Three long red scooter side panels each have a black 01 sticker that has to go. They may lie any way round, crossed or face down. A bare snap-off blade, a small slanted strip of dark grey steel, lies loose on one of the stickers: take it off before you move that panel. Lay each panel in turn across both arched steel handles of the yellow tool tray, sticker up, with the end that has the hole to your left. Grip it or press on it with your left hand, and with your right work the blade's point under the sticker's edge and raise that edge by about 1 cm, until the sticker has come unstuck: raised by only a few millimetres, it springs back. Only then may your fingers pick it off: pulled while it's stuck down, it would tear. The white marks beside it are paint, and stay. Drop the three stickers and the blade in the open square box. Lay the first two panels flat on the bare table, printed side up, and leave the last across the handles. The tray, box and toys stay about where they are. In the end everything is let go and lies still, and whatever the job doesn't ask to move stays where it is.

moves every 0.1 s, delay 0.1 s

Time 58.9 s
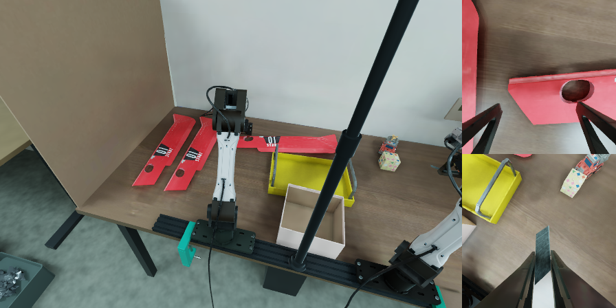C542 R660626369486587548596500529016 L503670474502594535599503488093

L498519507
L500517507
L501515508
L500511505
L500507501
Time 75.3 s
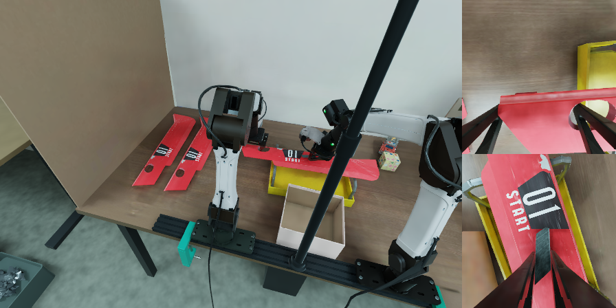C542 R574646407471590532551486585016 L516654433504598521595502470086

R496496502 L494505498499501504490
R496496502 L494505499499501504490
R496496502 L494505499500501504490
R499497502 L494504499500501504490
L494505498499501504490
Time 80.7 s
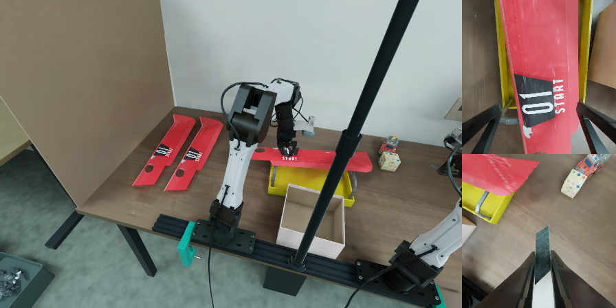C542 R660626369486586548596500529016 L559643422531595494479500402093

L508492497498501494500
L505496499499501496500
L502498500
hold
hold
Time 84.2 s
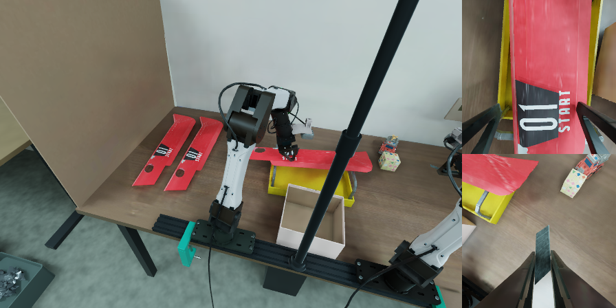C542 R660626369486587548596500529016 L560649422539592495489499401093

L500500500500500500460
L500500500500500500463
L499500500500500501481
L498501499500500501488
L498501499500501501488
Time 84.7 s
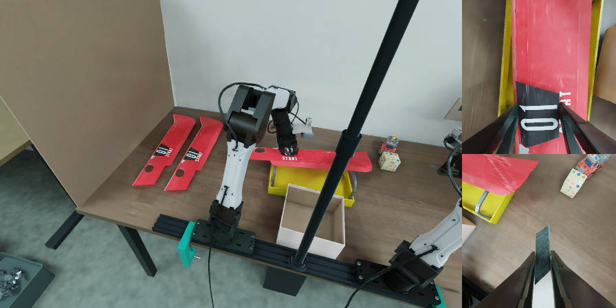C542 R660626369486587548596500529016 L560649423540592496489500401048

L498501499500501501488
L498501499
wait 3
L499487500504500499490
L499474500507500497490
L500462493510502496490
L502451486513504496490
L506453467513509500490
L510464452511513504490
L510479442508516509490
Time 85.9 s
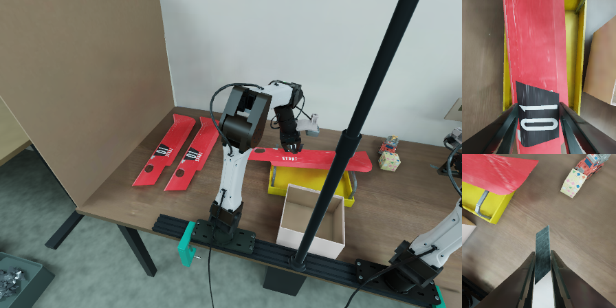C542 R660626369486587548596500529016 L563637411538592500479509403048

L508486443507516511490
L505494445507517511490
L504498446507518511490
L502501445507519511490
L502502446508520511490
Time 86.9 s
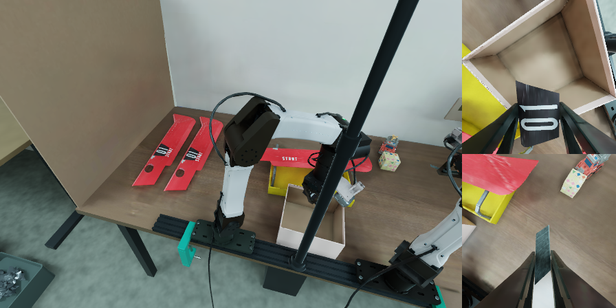C542 R660626369486587548596500529016 L568647358501600497422499437048

L501542496504501500490
L499529503503497500490
L499513503502497500490
L503499503502497498490
L505497503501497497490
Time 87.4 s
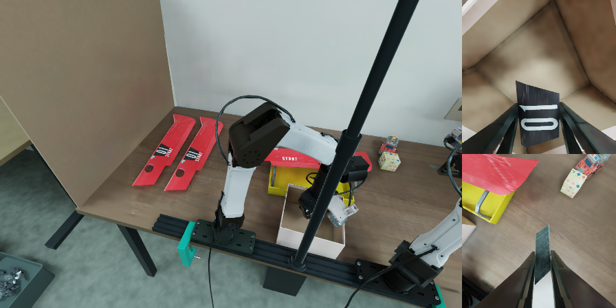C542 R660626369486587548596500529016 L567659356499600500420499440048

L505497502501497497490
L505497502501497497490
L503497502501498498490
L502497502
L502497501
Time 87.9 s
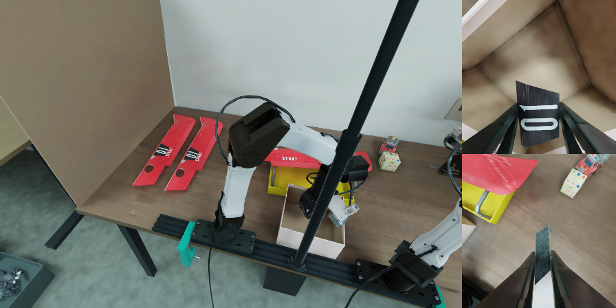C542 R660626369486587548596500529016 L568659356500600500421500438048

L502497501
L502497501
L502497501
L502497501
L502497501
L502497501
L502497501
L502497501
L502498501
L502498500
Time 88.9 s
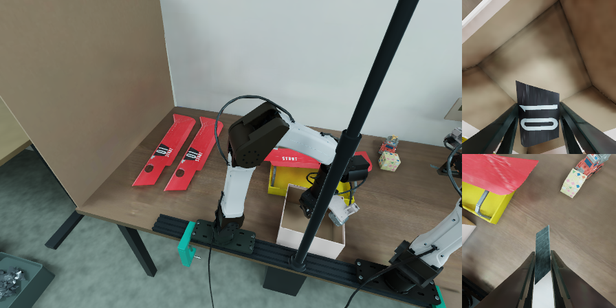C542 R660626369486587548596500529016 L568658357501600501422501438048

L502499500
L501499500
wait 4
L501499500500500500540
L501499500500500500540
L501500500500500500530
L499501500500500500507
hold
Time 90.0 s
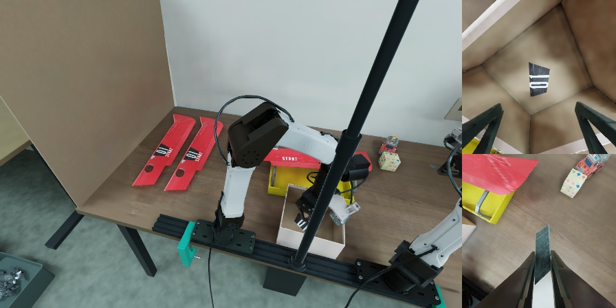C542 R660626369486587548596500529016 L569658357502600501422502438092

hold
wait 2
L500485500501500494500
L502469501503500488500
L499460507503495485500
L494462513503489486500
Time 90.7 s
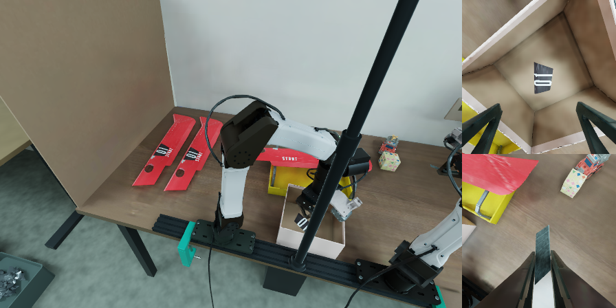C542 R660626369486587548596500529016 L570651357512599503422511438093

L483477526500476494500
L474489537497465500500
L468496543495458503500
L469495544495456502500
L469492542495455501500
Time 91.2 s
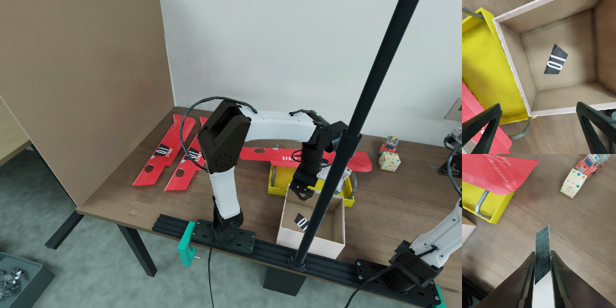C542 R660626369486587548596500529016 L562641371518598509450517415093

L470490542496454499500
L470488542497454498500
L469488541497454498500
L467489540498454498500
L467490539498454497500
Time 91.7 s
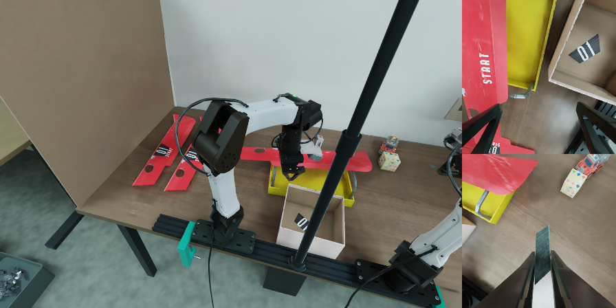C542 R660626369486587548596500529016 L546637393512598515513513402093

L465492537497454497500
L465493537497454497500
L464495536496454496500
L464498536496454496500
L463500535495455496500
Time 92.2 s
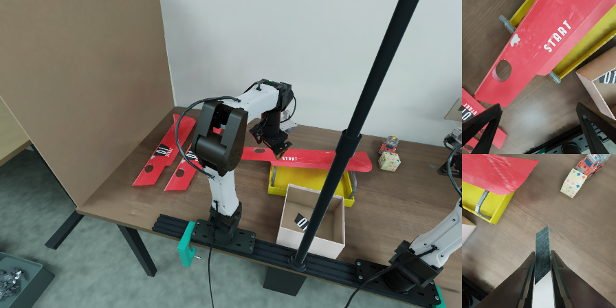C542 R660626369486587548596500529016 L528632410508597521567510427093

L462500535496455495500
L462503536496455494500
L462506536497456493500
L476521528497468495500
L491534520497481496500
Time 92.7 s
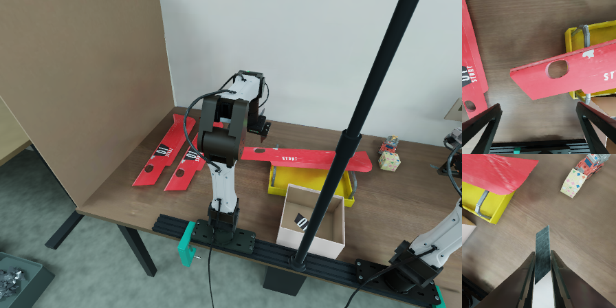C542 R660626369486587548596500529016 L511632424503597525596504474093

L500538508496491498500
L499541499492495499500
L498534496492496500500
L499528496493497500500
L498523495494497500500
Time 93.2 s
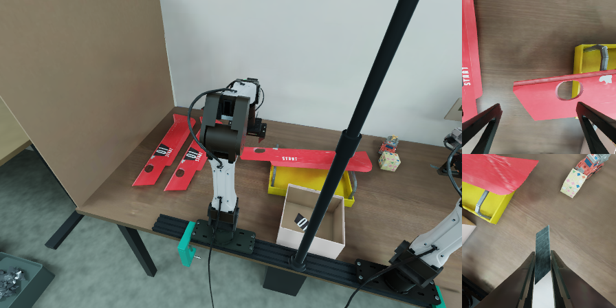C542 R660626369486587548596500529016 L511640428503596526598503479093

L498519495494498500500
L498518495494498500500
L498517495494498500500
L498517495494498500500
L498517495494498500500
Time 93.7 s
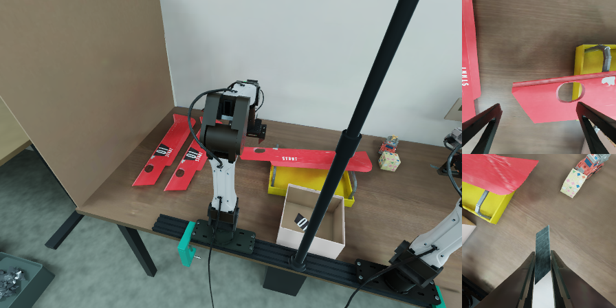C542 R660626369486587548596500529016 L511641428503597526598502480093

L499514496495498500500
L500507497497499500500
L500502499
hold
hold
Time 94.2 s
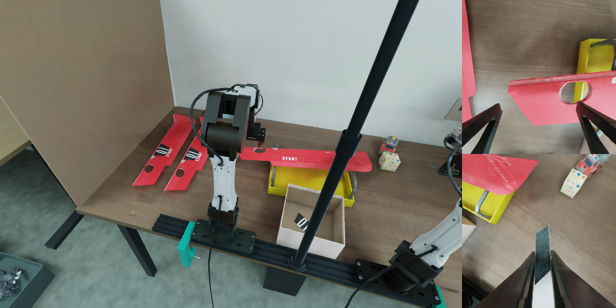C542 R660626369486587548596500529016 L511644427502598522598502481093

L498508500499499500500
L496514501499497501500
L497519501
L498520502
L499519503
L499519503
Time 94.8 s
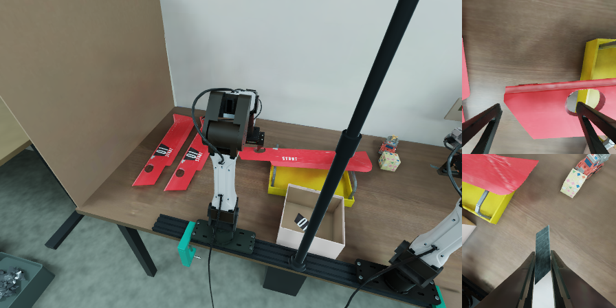C542 R660626369486587548596500529016 L510652428502598521599501484093

L498512501
L498506500
L498503498
L498503498
L498503498
L498503498
L498503498
L499503498
L499503498
L499502498
L499502498
L499502498
L499502498
L499502498
L499502499
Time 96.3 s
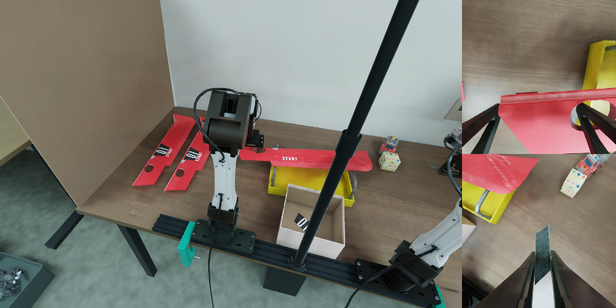C542 R660626369486587548596500529016 L511654428502598521599501484093

hold
hold
hold
L500499500500501500460
L500499500500501500460
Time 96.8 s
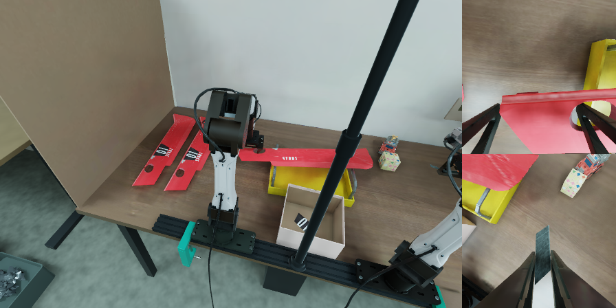C542 R660626369486587548596500529016 L510655428502598521599501484090

L500499500501501501460
L500499501501501500460
L499499500501500501460
hold
hold
L498499500
L498499500
L498499500
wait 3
L498481500507500499490
L499463501513500497490
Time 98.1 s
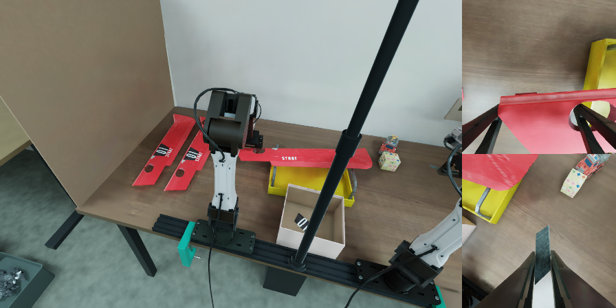C542 R660626369486587548596500529016 L510655428502598521599501484086

L499446502519501495490
L504431508523501492490
L508439528521501490490
L508453546516500490490
L509470564511499490490
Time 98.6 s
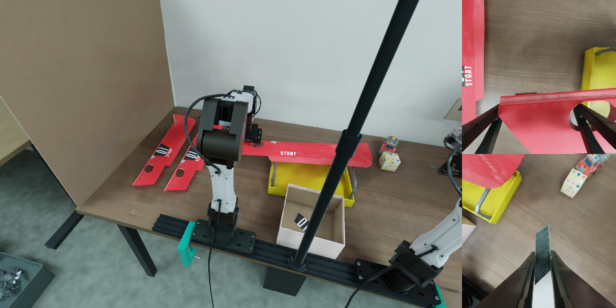C542 R660626369486587548596500529016 L507643429500594535599506484086

L511480573508499490490
L515486575507499489490
L517486575507498488490
L519491572507499487490
L519498568506499488490
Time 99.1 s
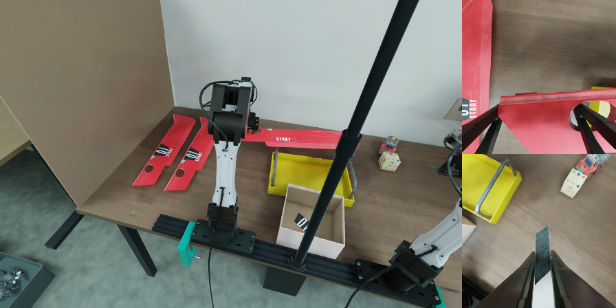C542 R660626369486587548596500529016 L508647454500594534599505487086

L518509559504501490490
L517517554502503492490
L516520545502504493490
L515520540504504494490
L513517530506503494490
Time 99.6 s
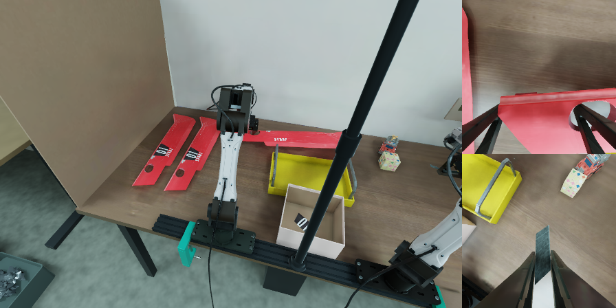C542 R660626369486587548596500529016 L510666471500596527599504485086

L512514526509502494490
L512498520509501494490
L510490512506501494490
L509488509505500494490
L509487509505500494490
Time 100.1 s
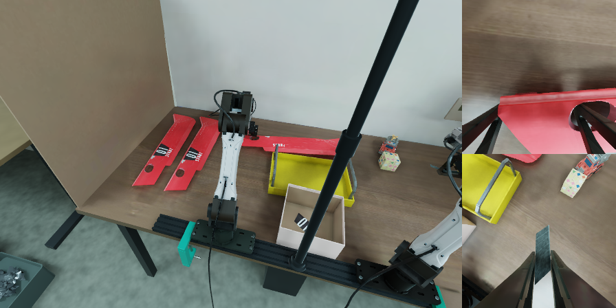C542 R660626369486587548596500529016 L511675476500596530598505483086

L509487509504500495490
L509485510505500495490
L508485510505500495490
L508485509504500495490
L507486507504500495490
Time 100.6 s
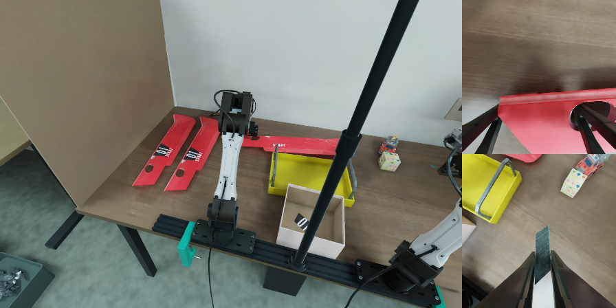C542 R660626369486587548596500529016 L511675476501595530598504483086

L507486507504500496490
L505487507503500497490
L502488506503500498490
L501490504
L500494500
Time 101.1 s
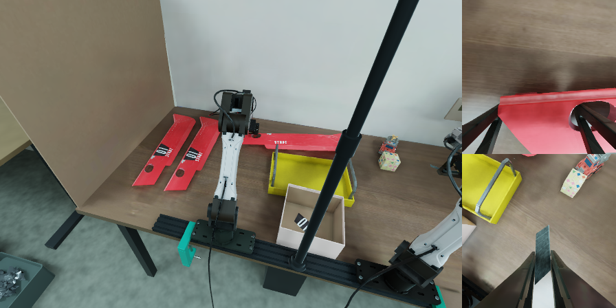C542 R660626369486587548596500529016 L513673478505594532598501482086

L500495500
L500495500
L499495500
L499496500
hold
hold
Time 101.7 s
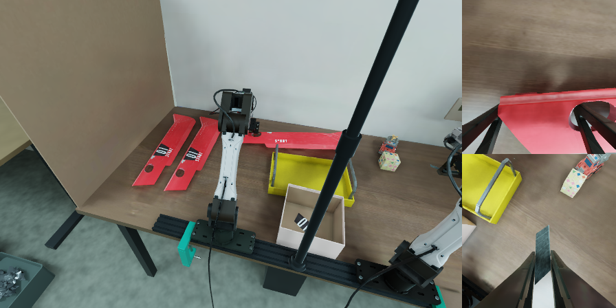C542 R660626369486587548596500529016 L513671478506594534598500482086

L499503498
L499503498
L500503498
L499503498
L499503498
L499511498499500502490
L500518499499500504490
L499522499499500504490
L498526498498499504490
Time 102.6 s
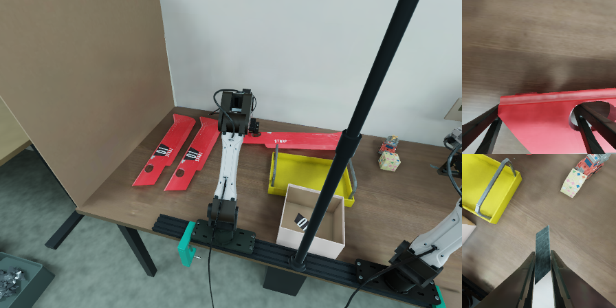C542 R660626369486587548596500529016 L513672479505593535598501483086

L499529495497500504490
L500532494496500503490
L500530493495500503490
L501527493495500503490
L501526493495500502490
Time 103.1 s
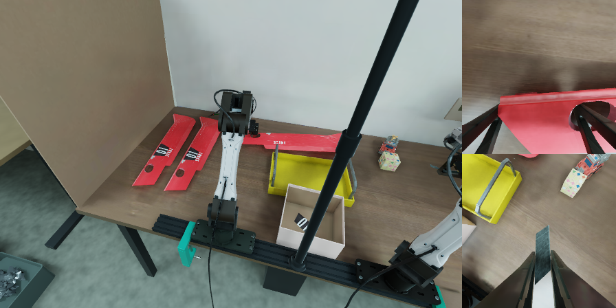C542 R660626369486587548596500529016 L512674480503593538599504483086

L501526493495500502490
L501526493495500502490
L501526493495500502490
L501524494495500502490
L500518495496500502490
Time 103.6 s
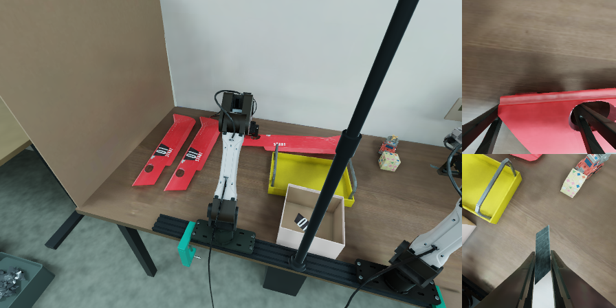C542 R660626369486587548596500529016 L513676479502593536598504483086

L499511497
L499511497
L500511497498500501514
L499511497498500501508
L499511497497500501507
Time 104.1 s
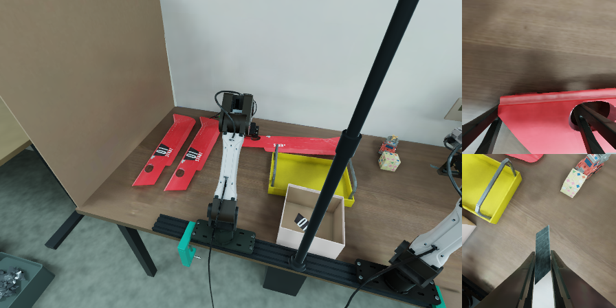C542 R660626369486587548596500529016 L512677479502593536599504484092

L501511496497501501500
L501511496
L501510496
L502502497499501501500
L502493499501501501500
L502480500503501500500
L503467502505501500500
L502452503508501500500
L502436504511501499500
L485438488508494499500
L465447470503486499500
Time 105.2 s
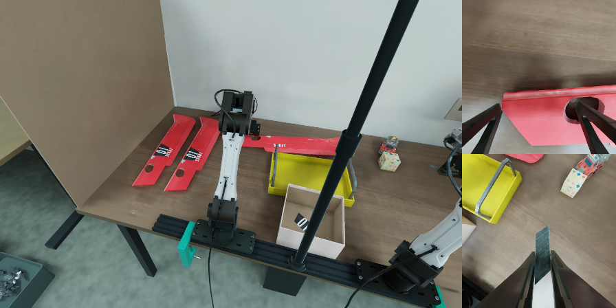C542 R660626369486587548596500529016 L513670478503592539599503484093

L451462457498480500500
L441471453496475500500
L439474452496474501500
L440474452498473502500
L441473452499473503500
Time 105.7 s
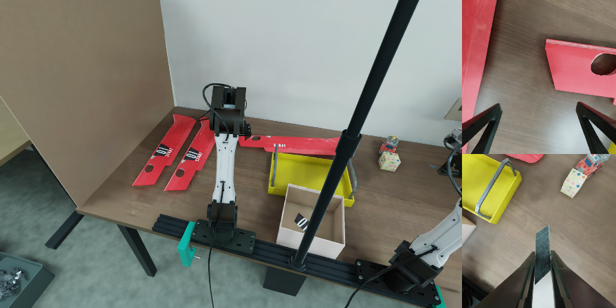C542 R660626369486587548596500529016 L496665457497596528599500511093

L442474451500472503500
L442476449500471504500
L443477448501470504500
L444478446501469505500
L445479445502469505500
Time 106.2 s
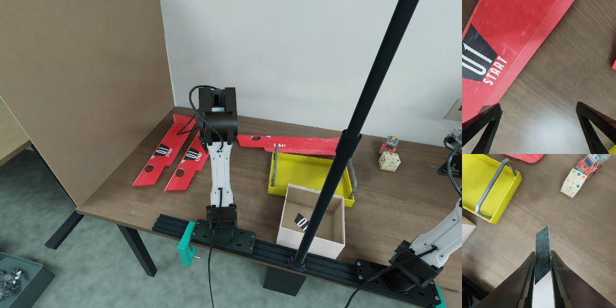C542 R660626369486587548596500529016 L476662434488597519588502547093

L445480444503468506500
L446481443503467507500
L447481442504466508500
L449482441504465509500
L450487442504465510500
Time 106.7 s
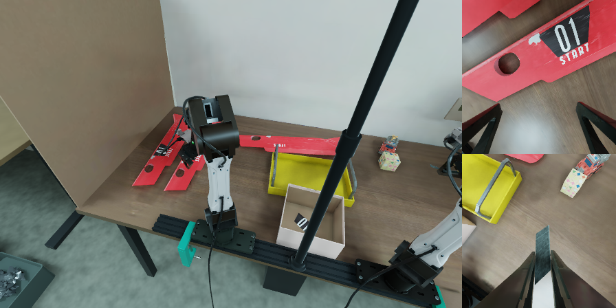C542 R660626369486587548596500529016 L459659413479597514564503577093

L452493443504466510500
L461507462503476509500
L469517480502486507500
L479519490500494505500
L484520490498497504500
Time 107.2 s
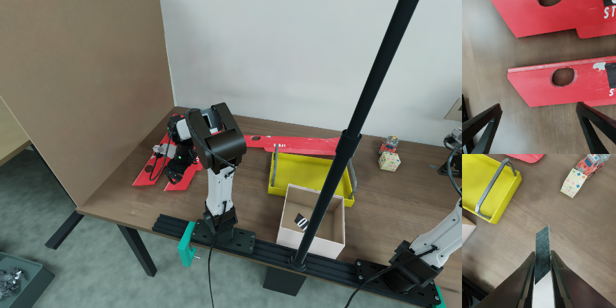C542 R660626369486587548596500529016 L445664399470595510534501594093

L488513491498499504500
L489507491498500504500
L490502492497500503500
L491498492498500503500
L492496493498500504500
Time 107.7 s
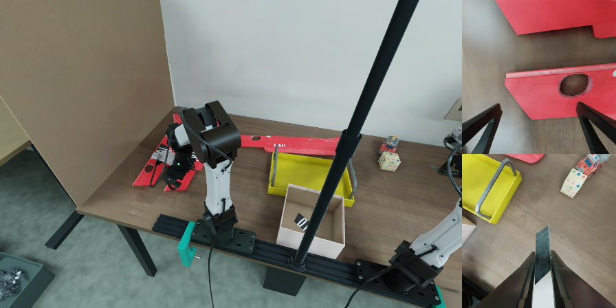C542 R660626369486587548596500529016 L444670398470595509533501594093

L491494494499500504500
L492494494499500504500
L492494494499500504500
L493494495499500504500
L494495496499500504500
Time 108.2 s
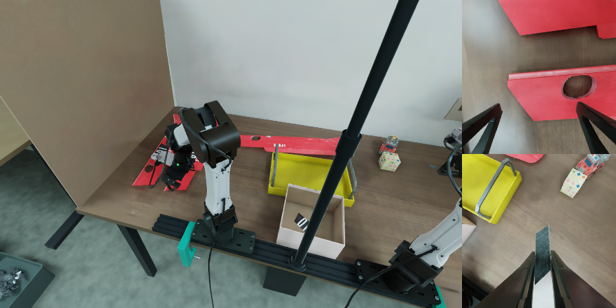C542 R660626369486587548596500529016 L443670397469595508533502594093

L496495498
L498496499
L499498500
hold
hold
